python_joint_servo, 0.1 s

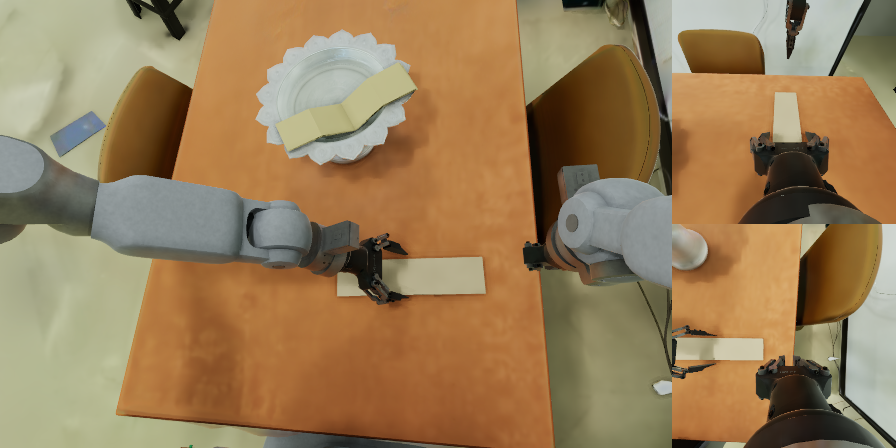R joints 64 43 -145 110 136 -23 17, 388 -371 91, 14 1 -99, 6 -100 0, 19. L joints -15 -73 98 -90 -76 13 5, 383 -149 21, 3 -62 -79, -100 -5 0, 84. Camera 159 -186 849, 36 20 -91, 8 -98 -18
right.servo_j([1.110, 0.742, -2.533, 1.912, 2.379, -0.401, 0.289])
right.gripper.move(0.019)
left.servo_j([-0.259, -1.270, 1.712, -1.576, -1.331, 0.225, 0.087])
left.gripper.move(0.084)

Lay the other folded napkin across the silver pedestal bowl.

right.gripper.move(0.020)
left.servo_j([-0.246, -1.282, 1.711, -1.565, -1.338, 0.233, 0.071])
left.gripper.move(0.085)
